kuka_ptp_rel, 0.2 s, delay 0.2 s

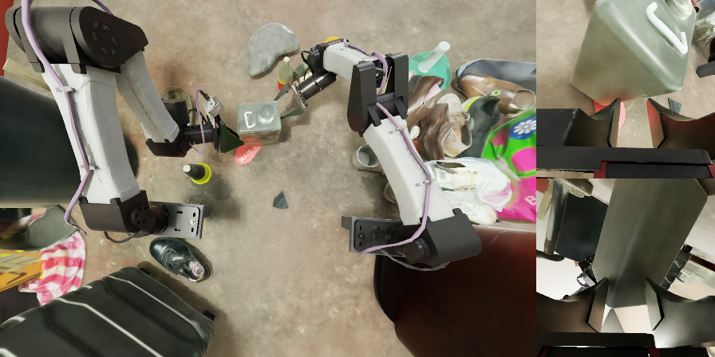R joints 19 191 153 -70 -63 43, 370 15 149, -41 80 -44, -70 -59 -41, 53. L joints 2 154 34 69 59 14, 265 146 136, 34 -85 -41, -70 -52 50, 38. Camera 67 5 741, 11 5 -99, 7 -100 -4

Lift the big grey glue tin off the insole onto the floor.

R: PTP_REL {A1 -0.03, A2 -0.07, A3 -0.10, A4 -0.02, A5 0.01, A6 -0.06}
R: GRIP(51.8)
L: PTP_REL {A1 -0.04, A2 0.04, A3 -0.09, A4 0.14, A5 -0.02, A6 -0.07}
